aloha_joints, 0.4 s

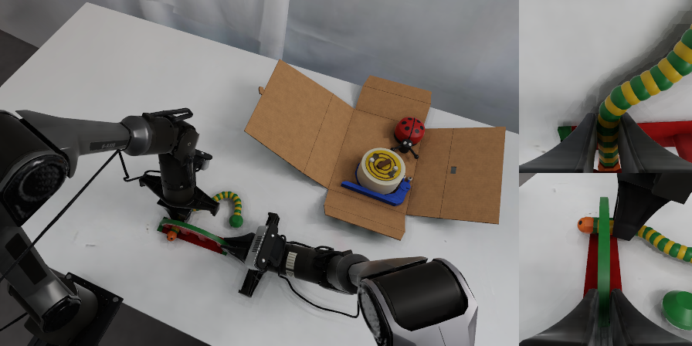R joints 23 130 -51 -60 -61 14, 220 103 21, -6 93 -35, 100 7 1, 8. L joints -7 106 -54 -5 57 -12, 237 220 20, -25 -1 -97, 1 -100 0, 15. Camera 26 -50 732, 45 20 -87, 41 -91 0
[-0.125, 1.858, -0.942, -0.091, 0.999, -0.203, 0.15, 0.402, 2.277, -0.898, -1.045, -1.070, 0.239, 0.08]

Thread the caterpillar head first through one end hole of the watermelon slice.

[-0.129, 1.851, -0.919, -0.098, 0.982, -0.219, 0.30, 0.402, 2.277, -0.898, -1.045, -1.070, 0.239, 0.00]
